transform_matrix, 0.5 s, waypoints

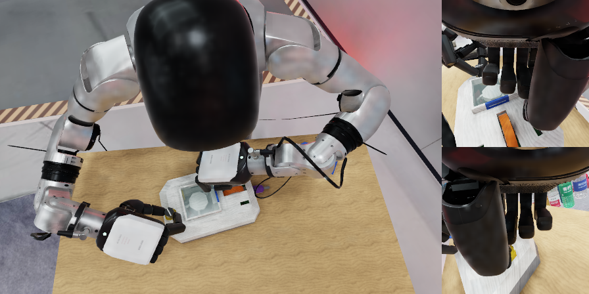R 177 -110 262, -46 35 -82, 54 84 5, 18, tips 4 95 210, -9 160 199, -14 78 131, -32 80 122, -51 87 115. L 92 17 256, -31 16 -94, 39 92 2, 5, tips -59 -107 196, -68 -152 184, -50 -79 119, -66 -79 108, -83 -84 96. Camera 295 -6 895, -39 5 -92, 13 99 0
right matrix: -0.703 0.541 -0.462 0.177 0.418 0.840 0.348 -0.110 0.576 0.051 -0.816 0.262; gripper: 0.018; thumb: 0.004 0.095 0.210; index: -0.009 0.160 0.199; middle: -0.014 0.078 0.131; ring: -0.032 0.080 0.122; little: -0.051 0.087 0.115
left matrix: -0.867 0.388 -0.311 0.092 0.356 0.921 0.157 0.017 0.347 0.025 -0.937 0.256; gripper: 0.005; thumb: -0.059 -0.107 0.196; index: -0.068 -0.152 0.184; middle: -0.050 -0.079 0.119; ring: -0.066 -0.079 0.108; little: -0.083 -0.084 0.096

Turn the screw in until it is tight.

right matrix: -0.637 0.651 -0.413 0.175 0.511 0.757 0.406 -0.110 0.577 0.047 -0.815 0.260; gripper: 0.000
left matrix: -0.863 0.393 -0.317 0.090 0.348 0.918 0.191 0.025 0.367 0.055 -0.929 0.250; gripper: 0.004; index: -0.068 -0.153 0.184
